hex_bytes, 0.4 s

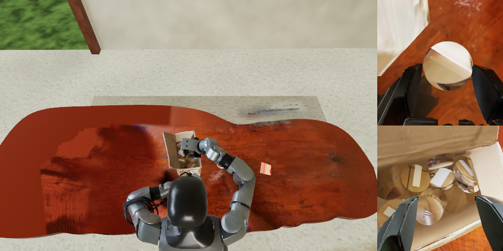R -11 938 506, -51 80 32, 15 -28 95, 55. L 9 1079 365, 38 82 43, 73 2 -68, 49. Camera 1117, -1 82 57, 100 2 0

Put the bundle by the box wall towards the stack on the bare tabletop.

8447ED8327F67EB77E5697CD80484A8008008007BB
